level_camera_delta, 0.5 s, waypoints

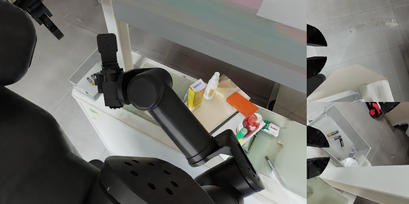R -156 588 438, -26 71 66, 96 13 24, 19. L -373 580 635, 10 97 21, 71 8 -70, 20. Camera 706, 0 87 50, 100 0 0

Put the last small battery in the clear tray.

R518496490500507500501 L500500500500500500499
